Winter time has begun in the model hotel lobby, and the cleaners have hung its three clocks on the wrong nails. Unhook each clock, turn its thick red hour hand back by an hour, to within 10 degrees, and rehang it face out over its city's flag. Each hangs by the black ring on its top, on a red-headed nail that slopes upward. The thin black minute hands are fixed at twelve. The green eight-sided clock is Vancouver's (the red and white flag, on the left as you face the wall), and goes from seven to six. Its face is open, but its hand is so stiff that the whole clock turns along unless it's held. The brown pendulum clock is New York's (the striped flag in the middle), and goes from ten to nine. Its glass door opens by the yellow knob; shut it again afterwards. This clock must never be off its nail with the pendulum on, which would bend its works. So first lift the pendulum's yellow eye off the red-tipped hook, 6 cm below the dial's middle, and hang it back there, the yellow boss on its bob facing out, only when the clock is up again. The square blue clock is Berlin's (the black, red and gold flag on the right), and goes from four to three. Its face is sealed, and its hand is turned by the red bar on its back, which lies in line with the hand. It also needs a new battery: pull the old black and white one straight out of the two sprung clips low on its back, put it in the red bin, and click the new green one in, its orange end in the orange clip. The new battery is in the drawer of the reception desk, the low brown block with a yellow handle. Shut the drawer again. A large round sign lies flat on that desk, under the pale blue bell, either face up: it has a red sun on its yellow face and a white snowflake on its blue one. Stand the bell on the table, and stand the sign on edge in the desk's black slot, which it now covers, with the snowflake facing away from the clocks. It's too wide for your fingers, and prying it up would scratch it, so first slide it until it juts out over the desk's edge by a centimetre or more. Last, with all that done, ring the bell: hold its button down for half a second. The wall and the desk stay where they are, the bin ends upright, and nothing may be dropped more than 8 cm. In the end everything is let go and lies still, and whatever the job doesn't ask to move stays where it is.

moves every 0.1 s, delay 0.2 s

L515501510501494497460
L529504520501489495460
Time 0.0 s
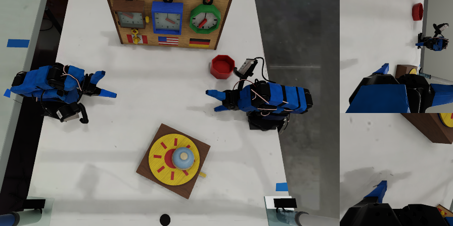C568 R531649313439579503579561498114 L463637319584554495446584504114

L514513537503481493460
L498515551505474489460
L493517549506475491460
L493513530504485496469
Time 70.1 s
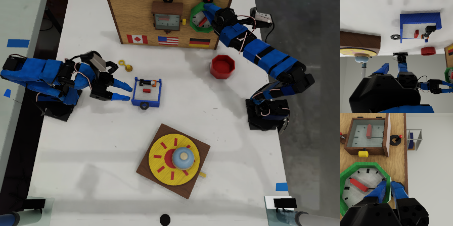C568 R523605372440501580501600499006 L473630316587548491490500401018

R499495482500495500495
R499498478500494500495
R495513473487491503495
R492531471473489505495
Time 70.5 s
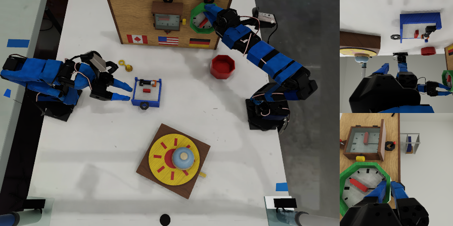C568 R523600366436498577498600502006 L473630316587548491490500401018

R490538471466490506495
R489539473463492506495
R489540473462494503495
R490542472462496501495
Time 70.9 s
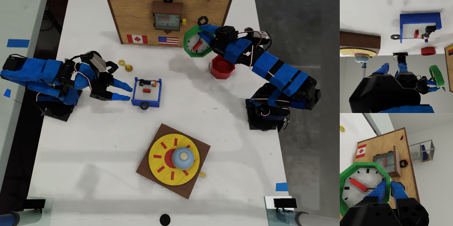C568 R519609354425515564489593465006 L473630316587548491490500401018

R489542470461497499495
R489543469462499496495
R489545468461502492495
R490546468462504490495
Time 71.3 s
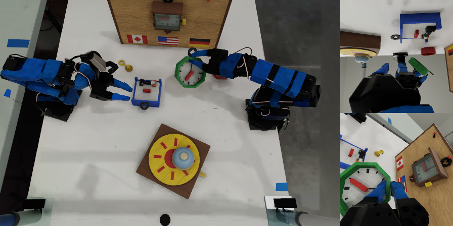C568 R514622343419540543488560421006 L473630316587548491490500401018

R491546468465507487495
R490542469469509486495
R493536480481506490495
R498533491492503495495
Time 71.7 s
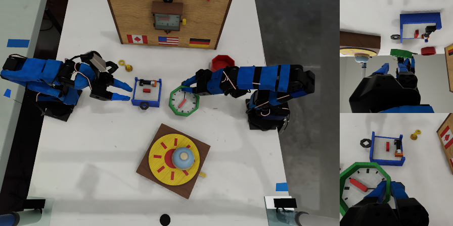C568 R509642329430569519486512402006 L473630316587548491490500401018

R501525498497502497495
R504520499498501496495
R505512500499501497495
R505508500499501497495
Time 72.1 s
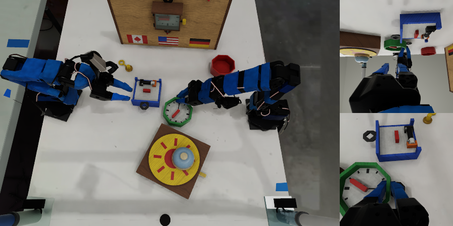C568 R506651326433573513482501402006 L473630316587548491490500401018

R504506500
R504506500
R504506500
R504506500
R504504500
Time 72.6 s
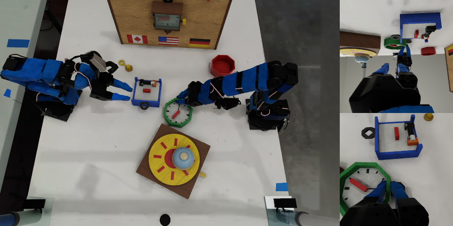C568 R506652326433573513482501402006 L473630316587548491490500401018

R502502500
R501502500
hold
hold
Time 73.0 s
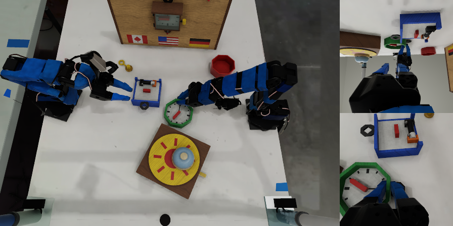C568 R507653326434574513482501402006 L473630316587548491490500401018

hold
hold
R501501500500500500514
R501501500500500500514
R500500500500500500511
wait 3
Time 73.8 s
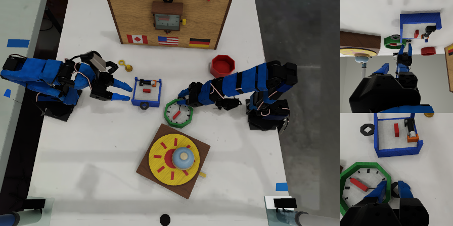C568 R507653326434574513481501402018 L473630316587548491490500401018

hold
R498491498499499500500
R497483495
R498480492505488494516
R499482490512478487516
R500488489514472486527
